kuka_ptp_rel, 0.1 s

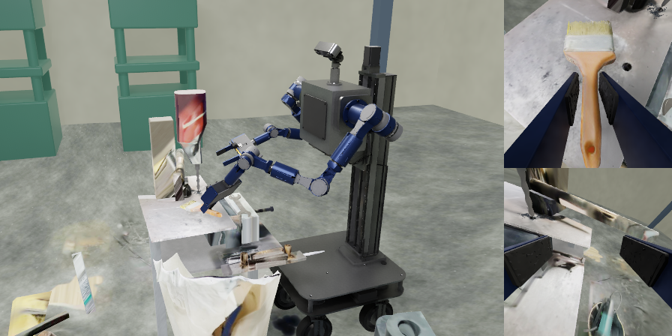R joints -137 69 119 -144 32 33 -15, 394 -402 259, 93 -1 -36, 10 -95 29, 86. L joints -125 -93 128 -77 -31 68 16, 602 81 223, 36 -53 -77, -82 -57 0, 24. Camera 982 1680 993, -32 -88 -34, -94 34 0

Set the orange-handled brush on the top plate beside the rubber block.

L: PTP_REL {A1 1.02, A2 -2.83, A3 1.49, A4 0.26, A5 6.15, A6 0.35, A7 -6.71}
L: GRIP(0.0)
